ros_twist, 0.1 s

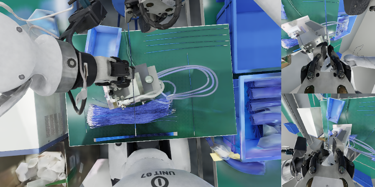R 467 26 399, 0 50 -87, 0 -87 -50, 28. L 356 46 380, 0 -59 -81, 0 -81 59, 1. Camera 310 25 750, 0 0 -100, -8 -100 0

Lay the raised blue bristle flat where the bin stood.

right_twist: {linear: {x: 0.001, y: 0.024, z: -0.035}, angular: {x: 0.00, y: 0.00, z: 0.00}}
right_gripper: {position: 0.029}
left_twist: {linear: {x: 0.000, y: 0.000, z: 0.000}, angular: {x: 0.00, y: 0.00, z: 0.00}}
left_gripper: {position: 0.000}
